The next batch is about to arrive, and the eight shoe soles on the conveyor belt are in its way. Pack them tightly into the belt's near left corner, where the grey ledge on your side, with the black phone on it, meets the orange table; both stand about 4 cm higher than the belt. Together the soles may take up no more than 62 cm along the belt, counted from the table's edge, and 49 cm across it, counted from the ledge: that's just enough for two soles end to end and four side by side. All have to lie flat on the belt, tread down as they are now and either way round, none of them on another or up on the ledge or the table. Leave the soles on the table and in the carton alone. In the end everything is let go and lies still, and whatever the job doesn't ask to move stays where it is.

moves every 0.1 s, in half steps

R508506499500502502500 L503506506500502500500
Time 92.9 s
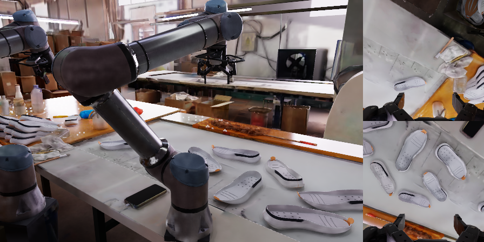C515 R536533525509587548401501517087 L358537554509588546401501517087

R515510495498504502500 L506510511498504502500
R545532490495512507500 L520530533497510507500
R572552483494520511500 L532550555494518511500
R613580473491530518460 L550576584491528516460
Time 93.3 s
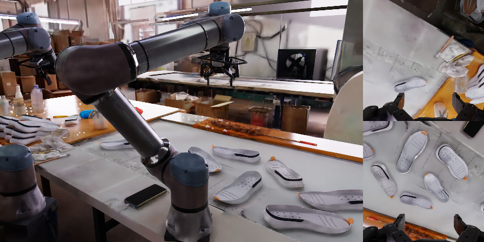C515 R541536524509588546402499521087 L360540558509589545402499520087

R646602463488540523460 L564598608487536519460
R669618457487548527460 L574614625486542521460
R684630452485552527490 L580626636484546523490
R694636448483556528465 L583630643484548523467
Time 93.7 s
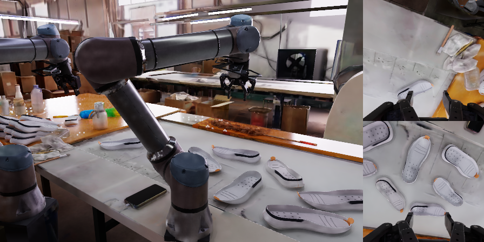C515 R560549520508592539408491539053 L368553572507592538407492536052

R698640448483556528480 L586632647484550523482
R700642447482558526493 L586634649484550521493
R700642447482558524492 L588634649481550520493
R700642447482560522500 L588636649481550520500
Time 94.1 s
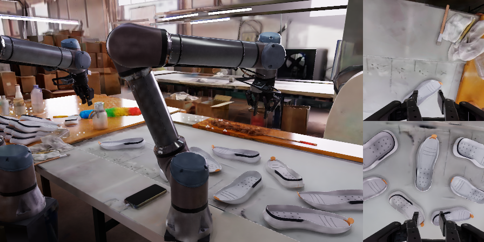C515 R584566514506595531422485560040 L379568590506595530418487556039

R699642445482560522500 L588636649481552518500
R700640447481560520500 L588636649481552518500
R700640447481560518500 L586636651482552515500
R702642447481560518500 L586636651482552513500
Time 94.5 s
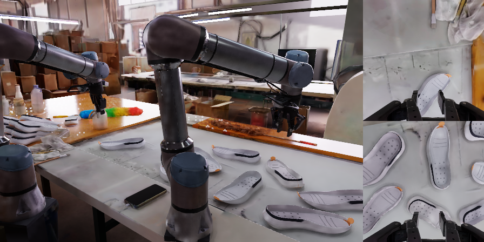C515 R607582508504598522440485579040 L389584607504598521433487573040

R702642447481560516500 L586636651482554513500
R702642447480562514500 L586636651480554512500
R702642447480562512500 L586636649480554512500
R702642447479562510500 L586638649479554510500
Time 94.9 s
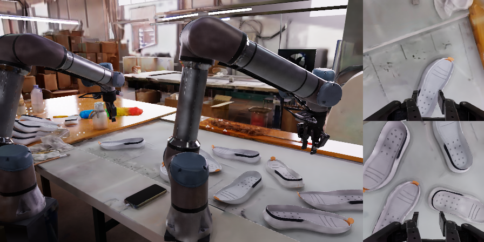C515 R632599502502599513463489592040 L400600626502599512452490587040

R700642447479562510500 L586636647479554510500
R686632452481556508500 L580628636481550508500
R673624454483552507500 L574618627483546505500
R638598465485542505500 L559596599487536504500
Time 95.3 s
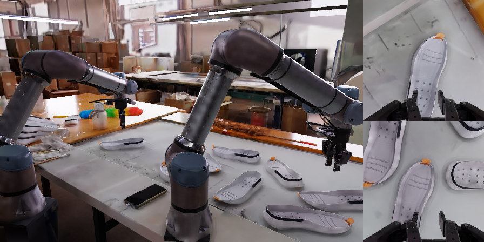C515 R654615496501600504486496599040 L410616642501600504471496596040

R607576472488532502500 L545574577488528502500
R570550481492522501500 L529550550492518501500
R543532488496514501500 L518530529494510501500
R523518492498508500500 L509516517498506500500
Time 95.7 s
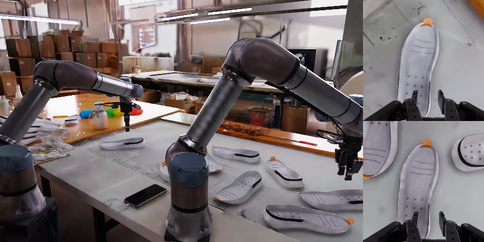C515 R664622494500600500497500600040 L414622650500600500480500598040

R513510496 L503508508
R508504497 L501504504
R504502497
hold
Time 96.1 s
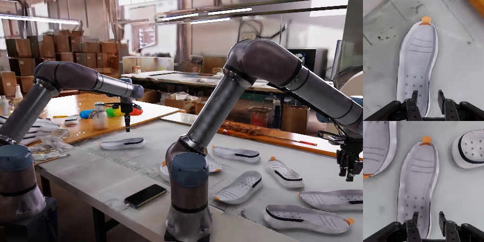C515 R665623493500600500499500600040 L414623650500600500481500598040

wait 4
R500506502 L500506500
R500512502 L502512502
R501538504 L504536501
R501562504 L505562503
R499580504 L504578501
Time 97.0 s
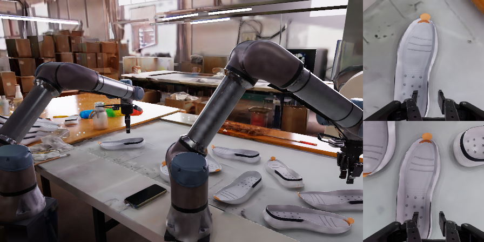C515 R666626493500600500499500600040 L415627651500600501481499598040

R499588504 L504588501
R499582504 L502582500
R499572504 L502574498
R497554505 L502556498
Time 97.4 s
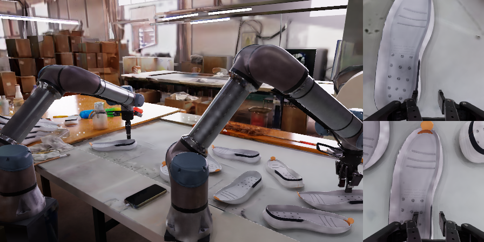C515 R666636493500600500499500600040 L415636651500600501481499598040

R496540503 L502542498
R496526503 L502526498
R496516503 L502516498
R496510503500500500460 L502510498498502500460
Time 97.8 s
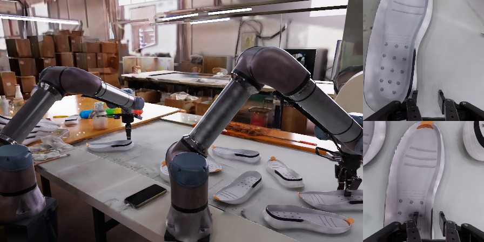C515 R666639493500600500499500600040 L415640651500600501481499598040

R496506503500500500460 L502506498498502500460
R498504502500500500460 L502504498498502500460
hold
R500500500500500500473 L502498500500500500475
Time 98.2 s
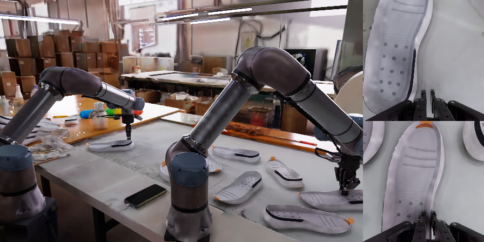C515 R666640494500600500499500600008 L415641651500600500482500598005

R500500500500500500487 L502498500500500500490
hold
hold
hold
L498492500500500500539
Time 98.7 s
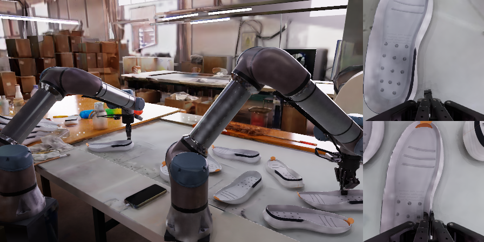C515 R666640494500600500499500600004 L415641651500600500482500598000

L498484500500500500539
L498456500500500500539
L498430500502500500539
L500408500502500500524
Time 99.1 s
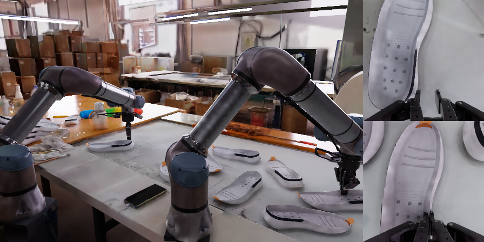C515 R666640494500600500499500600004 L415637651500600499482500598034

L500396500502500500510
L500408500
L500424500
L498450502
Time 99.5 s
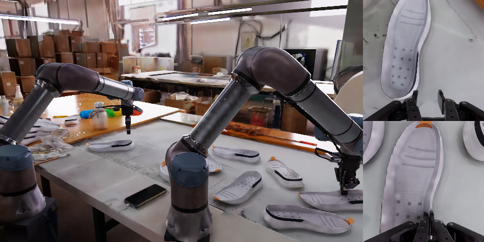C515 R666640494500600500499500600004 L415627651500600500482500598039

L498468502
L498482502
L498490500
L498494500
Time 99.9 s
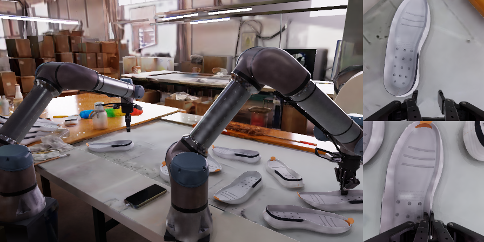C515 R666640494500600500499500600004 L415624651500600500482500598039

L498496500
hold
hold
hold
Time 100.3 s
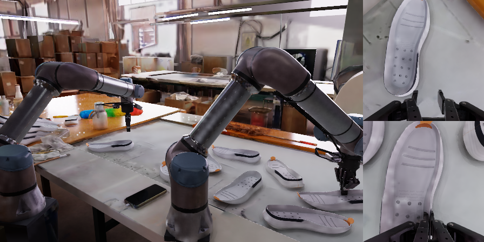C515 R666640494500600500499500600004 L415623651500600500482500598039

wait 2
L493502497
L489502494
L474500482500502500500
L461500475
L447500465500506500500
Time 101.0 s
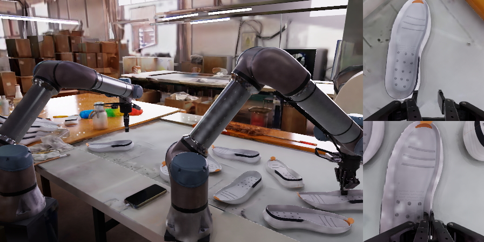C515 R666640494500600500499500600004 L412623649500600500483500598039

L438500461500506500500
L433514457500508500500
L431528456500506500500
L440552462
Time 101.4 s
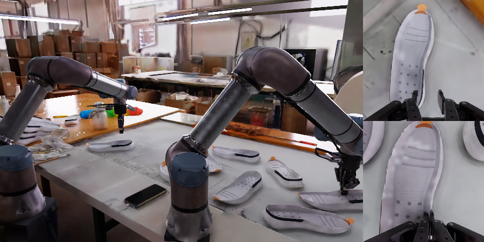C515 R666640494500600500499500600004 L405624645500600500485500599039

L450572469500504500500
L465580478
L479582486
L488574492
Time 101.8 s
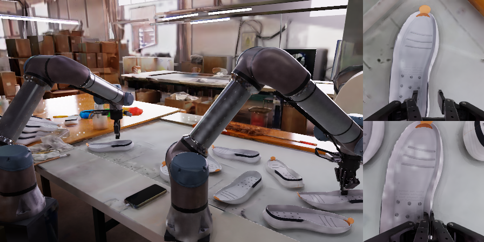C515 R666640494500600500499500600004 L400633641500600500487500599039

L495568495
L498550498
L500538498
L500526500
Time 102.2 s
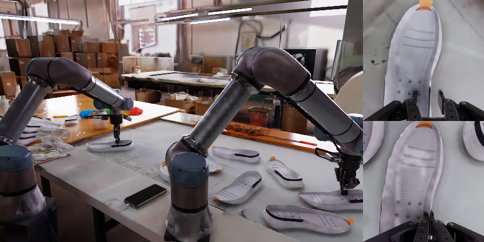C515 R666640494500600500499500600004 L399639641500600500487500599039

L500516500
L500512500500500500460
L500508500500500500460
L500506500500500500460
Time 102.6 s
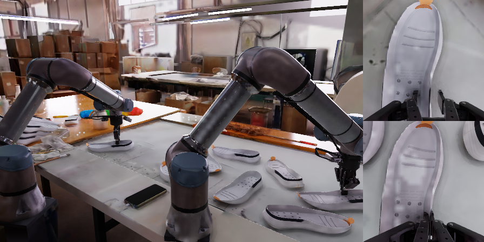C515 R666640494500600500499500600004 L399640641500600500487500599032

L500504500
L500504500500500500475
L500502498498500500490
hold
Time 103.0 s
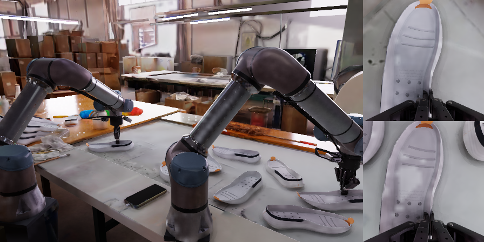C515 R666640494500600500499500600004 L399641641500600500487499599004

hold
hold
hold
R500490500 L500490500
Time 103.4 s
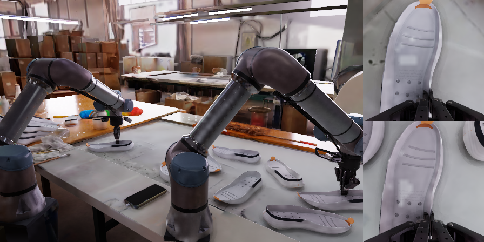C515 R666640494500600500499500600004 L399641641500600500487500599004

R500482500 L500482500
R500452500 L500450500
R500424500 L502418502
R498400500 L503388504
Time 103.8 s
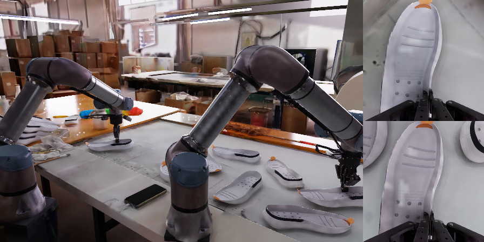C515 R666636494500600500499500600004 L399637640499600499487501599004

R496384501 L503370504
R473398509 L500386500502502500496
R452418517500502500496 L498406498502504500496
R408446533500506500496 L493436495502508500496
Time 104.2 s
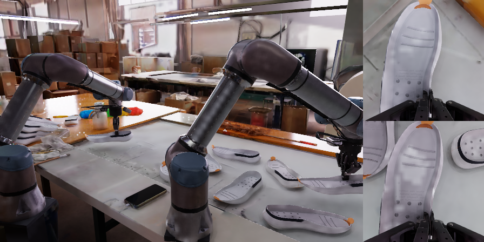C515 R663623495501600500499500600004 L399625640499600499487501599004

R368470544500508502496 L488458492502512500496
R328486560500512502496 L484474489502516500496
R301494569500514502496 L479484486502518500496
R282498574500516500496 L479490484502518500496
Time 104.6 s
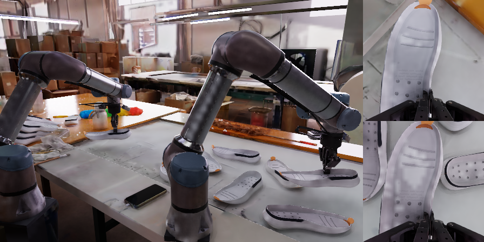C515 R645620501500600500503500600004 L397622639499600499493501600004

R272500578500516500496 L477490484502518500496
R266502579500516500496 L477492484502520500496
R264502580500516500496 L477492484502520500496
R264504580500516500496 L477492484502520500496
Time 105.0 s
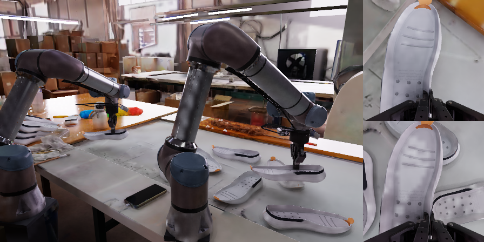C515 R618620511500600500510500599004 L394621637499600499501501600004

R264504578500516500496 L477492484502520498496
R264504578500516500496 L476492482502520498496
R262502578500516500496 L478492482502520498496
R262502578500516500496 L478494482502520500496
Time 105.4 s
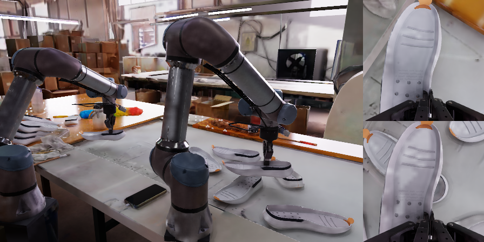C515 R589620521500600500517500599004 L391621634500600499510501600004

R262502578500516500496 L478494482502520500496
R264502578500516502496 L479494484502520500496
R264502576500516502496 L477492484502520500496
R264502576500516502496 L477492484502520500496
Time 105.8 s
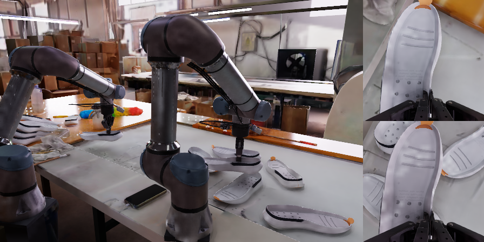C515 R561620531500600500523500597004 L389621632500600499518501598004

R262502576500516500496 L476492482502520500496
R262504578500518500496 L476492482502520500496
R262504578500518500496 L476494482502520500496
R264502576500518500496 L476494482502520500496
